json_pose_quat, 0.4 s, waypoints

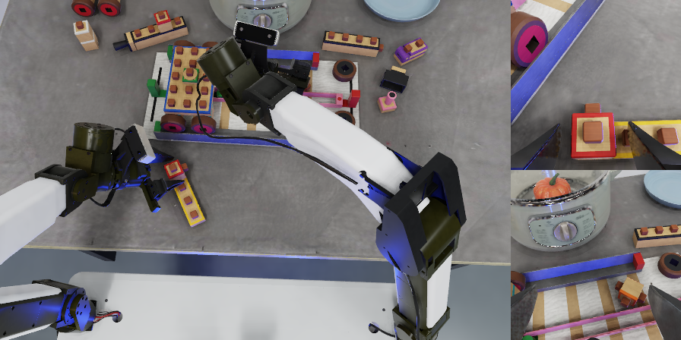R 454 -31 172, 81 -17 -56, -23 -97 -4, 87. L 275 151 42, 32 -63 -70, -89 -46 1, 51. Camera -2 -28 795, 35 2 -94, 3 -100 -1
{"right": {"position": [0.454, -0.031, 0.172], "rotation": [0.038, 0.875, -0.114, 0.468], "gripper": 0.087}, "left": {"position": [0.275, 0.151, 0.042], "rotation": [0.203, 0.789, -0.480, 0.326], "gripper": 0.051}}

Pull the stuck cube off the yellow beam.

{"right": {"position": [0.454, -0.031, 0.171], "gripper": 0.088}, "left": {"position": [0.276, 0.151, 0.041], "rotation": [0.203, 0.791, -0.476, 0.327], "gripper": 0.008}}
